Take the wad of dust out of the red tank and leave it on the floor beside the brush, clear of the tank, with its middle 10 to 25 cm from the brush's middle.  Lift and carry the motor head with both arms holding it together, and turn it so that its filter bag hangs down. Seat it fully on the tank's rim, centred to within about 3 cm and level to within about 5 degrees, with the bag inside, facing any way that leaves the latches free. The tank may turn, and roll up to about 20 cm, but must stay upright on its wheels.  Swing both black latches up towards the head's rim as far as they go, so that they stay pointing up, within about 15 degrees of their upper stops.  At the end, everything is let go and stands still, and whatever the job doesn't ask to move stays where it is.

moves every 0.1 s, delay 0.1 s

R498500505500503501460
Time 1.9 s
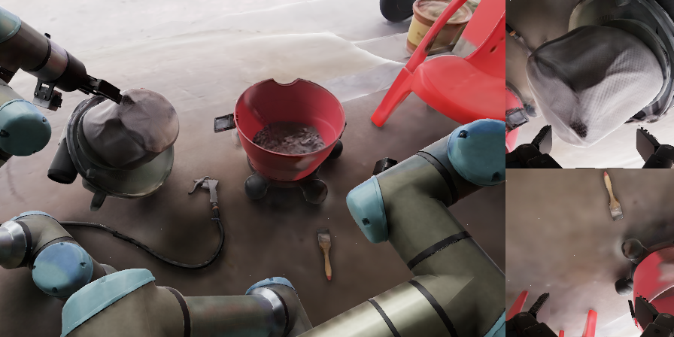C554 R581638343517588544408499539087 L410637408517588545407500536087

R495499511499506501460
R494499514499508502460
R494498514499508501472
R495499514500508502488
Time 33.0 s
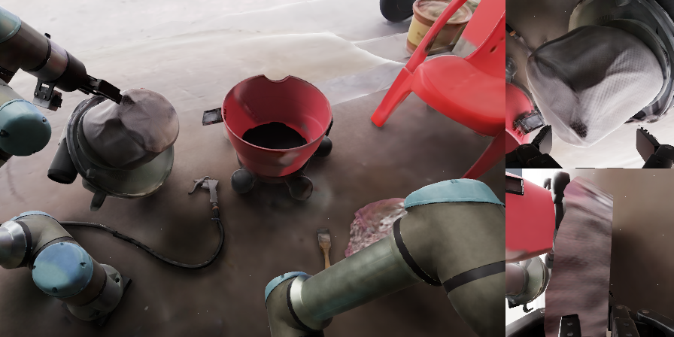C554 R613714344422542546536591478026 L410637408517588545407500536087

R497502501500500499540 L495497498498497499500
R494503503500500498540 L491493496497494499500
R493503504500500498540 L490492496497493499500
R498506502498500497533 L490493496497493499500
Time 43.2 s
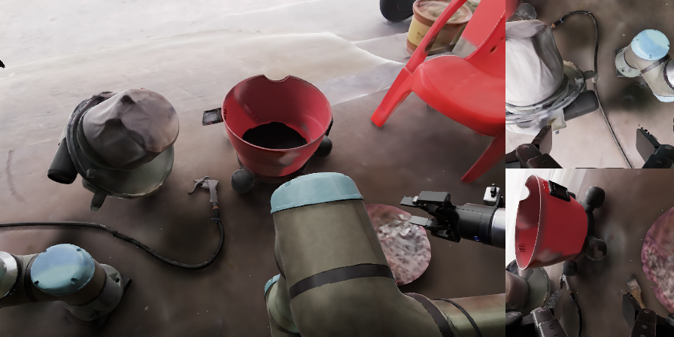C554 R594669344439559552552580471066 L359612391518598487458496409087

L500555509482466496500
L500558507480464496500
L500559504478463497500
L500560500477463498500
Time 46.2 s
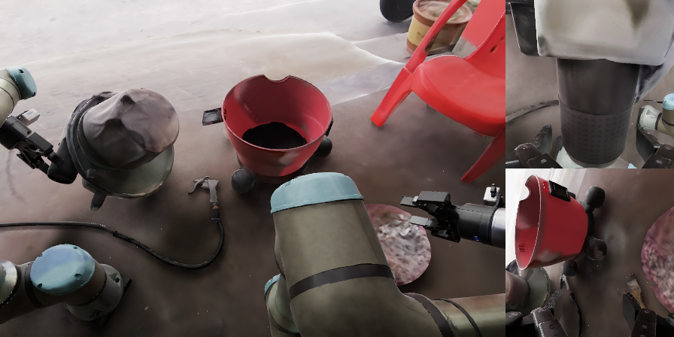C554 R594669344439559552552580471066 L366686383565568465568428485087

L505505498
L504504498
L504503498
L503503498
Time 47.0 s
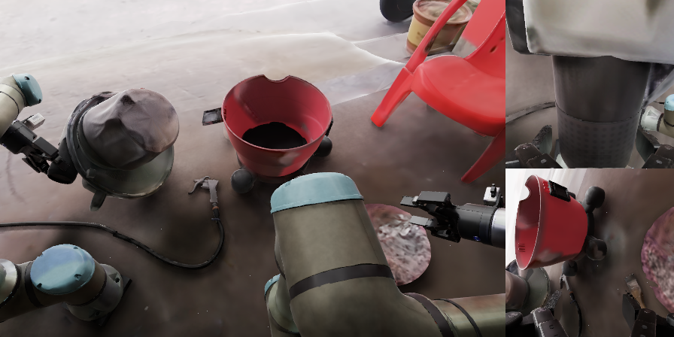C554 R594669344439559552552580471066 L369689382565568465568428485087

L502502499
L502502499
L502502499
L502502499
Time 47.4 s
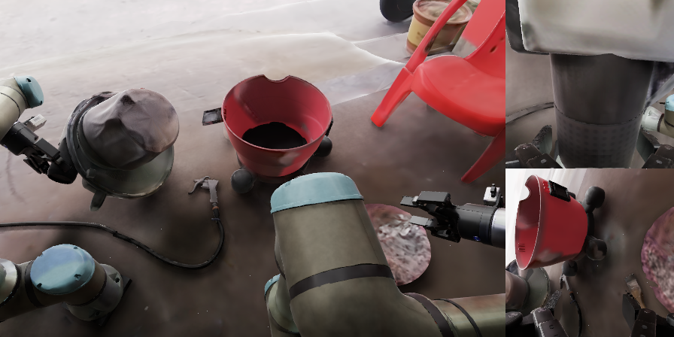C554 R594669344439559552552580471066 L370689381565568465568428485087

L502502499
L502502499
L503502499
L502502500
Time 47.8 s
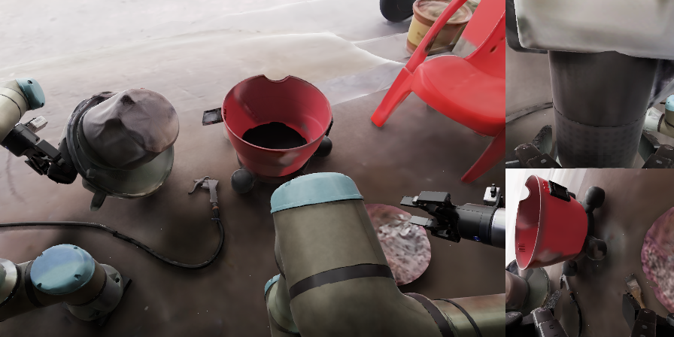C554 R594669344439559552552580471066 L370690381565568465568428485087

L502502499
L502502499
L502501499
hold
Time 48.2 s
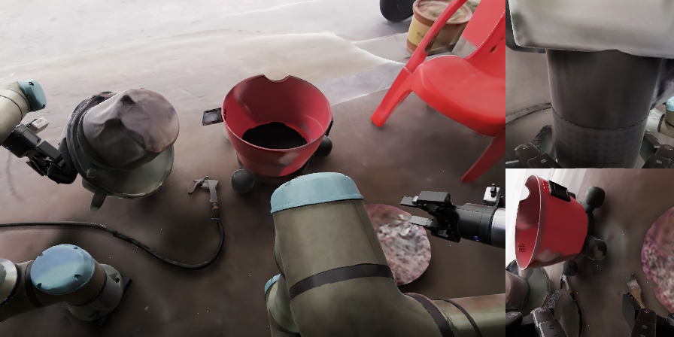C554 R594669344439559552552580471066 L371691381565568465568428485087

hold
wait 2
L500499500499500500460
L500498500499500500460
L500498501500500500460
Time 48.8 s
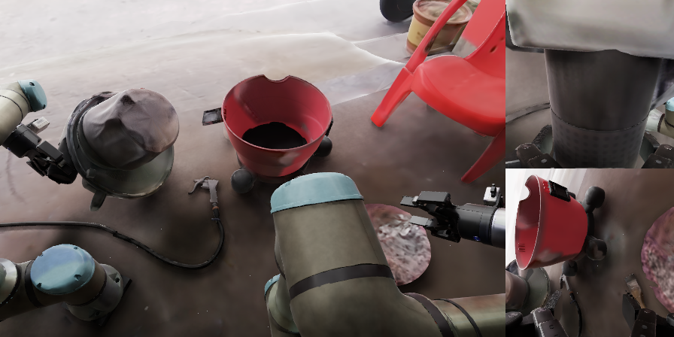C554 R594669344439559552552580471066 L371691380565568465568428486080

L500499501500500500460
L500499501500500500460
L500499501500500500460
R496499501501500500500 L496500502501502500490
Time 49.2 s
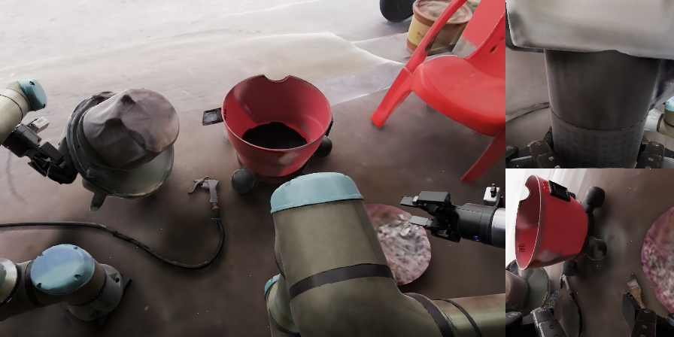C554 R594669344439559552552580471066 L371691381565567465568428486073

R493498502 L493500503501504500490
R488497504 L489500505500507500490
R486497505501501500500 L488500506499508500490
R486498505 L488500506500507500490
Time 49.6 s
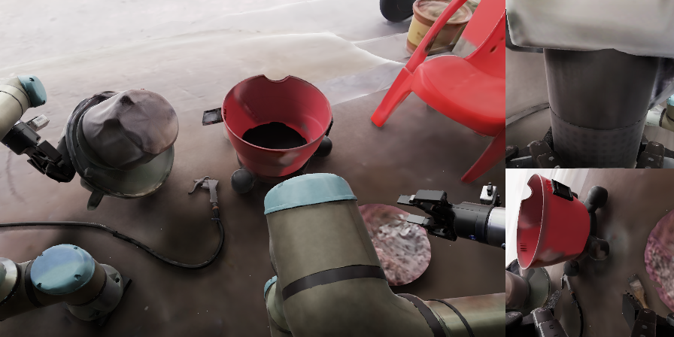C554 R591668345439559553552580472066 L369690382563568461567428482073

R486498504 L489500505500507500490
R486497505 L488500506500507500490
R485497505501500500500 L487500507500508500490
R487497505 L489500506500508500490
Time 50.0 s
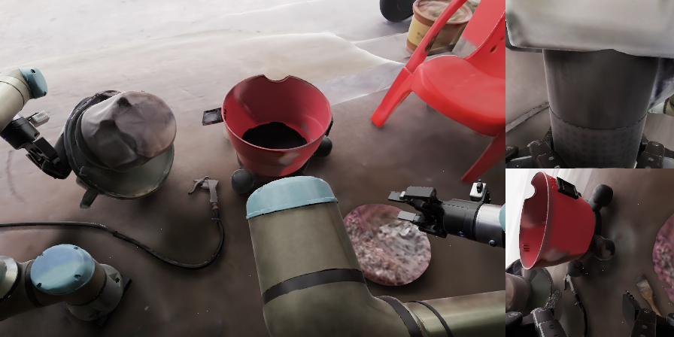C554 R586667347439558554552580472066 L365690384559567456565428476073

R486498504 L489500507500508500490
R485497505501500500500 L489500507500508500490
R484497505 L488500509500508500490
R485497506 L488500509500508500490
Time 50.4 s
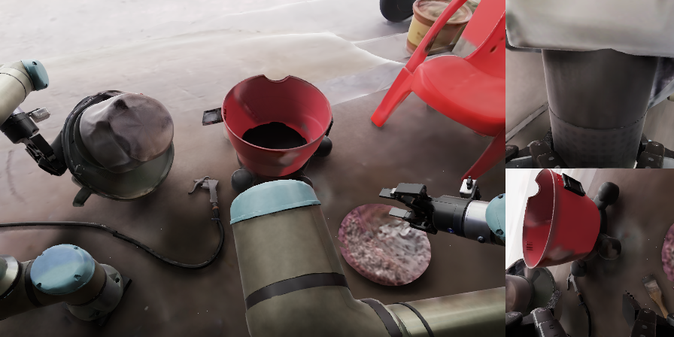C554 R581666348439558554552581473066 L361690387555567451562427470073

R488498504501501500500 L490500508500507500490
R488498504 L491501508500507501490
R487497504 L491501509500507501490
R485496505 L489501511500508500490
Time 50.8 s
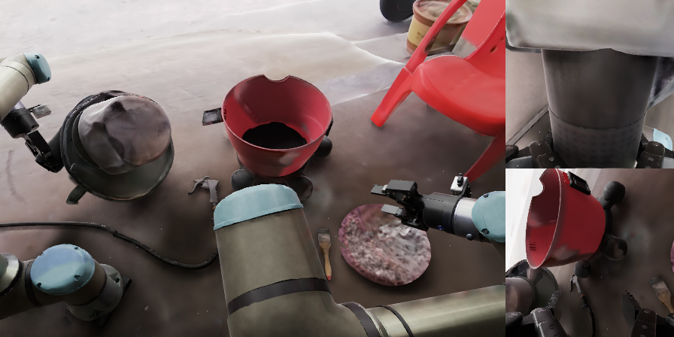C554 R576665350440557556552581473066 L357690390550567445559428464073

R485497506501500500500 L489501511500508500490
R485497506 L489501511500508500490
R485497506 L490502511500508500490
R484497505501501500500 L490502512500508500490
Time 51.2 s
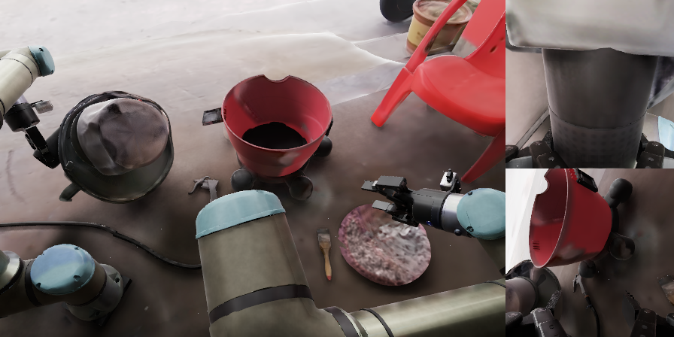C554 R570664352440557556553581474066 L354690394544567441555427459073

R485497505 L491502512500508500490
R484497505 L491502514500508501490
R500500500 L500500500500500500490
R500500500 L500500500
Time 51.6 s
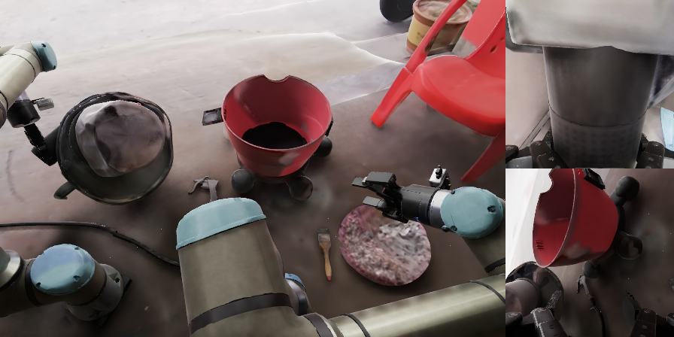C554 R565663354440556557552581475066 L351689396540567437552427455073

R503500499 L508501489500496500490
R496499501 L505502493
L498499498
L495499501
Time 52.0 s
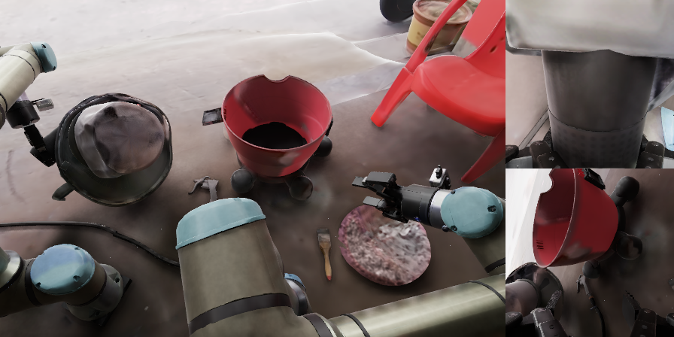C554 R565662354440556557553581475066 L352689394540568438553428456073

L497500499
L499500500
L501500500
hold
R495500502 L497500502500502500490
R489499504 L493500504500505500490
R485499505501499500500 L490500505500507500490
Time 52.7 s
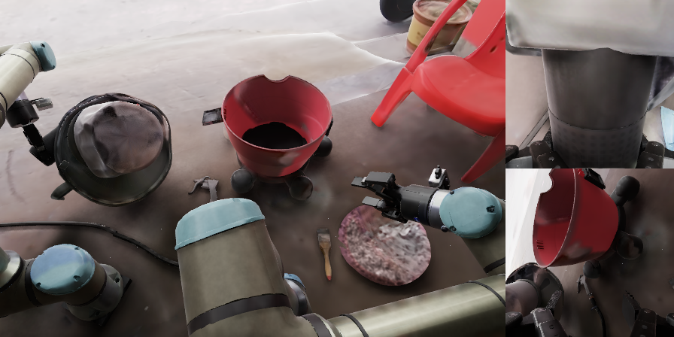C554 R564663354440556557552581474066 L351689395540567438552428455073

R485499505 L489500504500507500490
R485499505 L489500504499506500490
R485498506501500500500 L489499505499507500490
R485498506 L489499505499507500490
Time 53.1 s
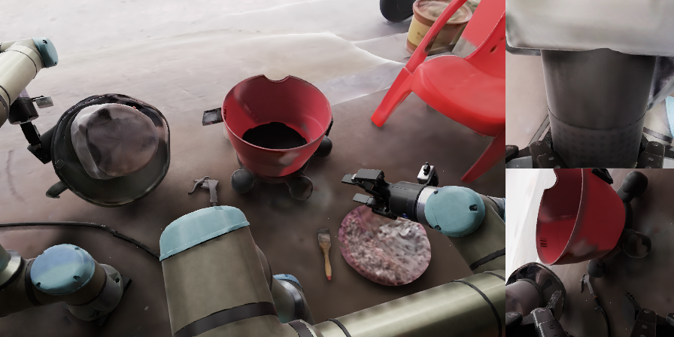C554 R560662356440556557552582476066 L348689397535567435549428451073

R485499506501499499500 L488500505500507500490
R488499504 L491500504500505500490
R488499504501499500500 L491500504500505500490
R487499504 L491500505500506500490
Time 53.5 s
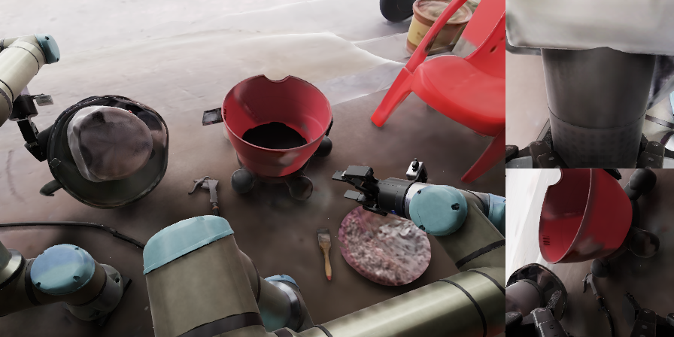C554 R554662358440556557553582477066 L344689399530567432544427448073

R484499505 L489500507500507500490
R484499506501500499500 L489500507500507500490
R484499506 L489500507500507500490
R484499506502499500500 L489500506500507501490
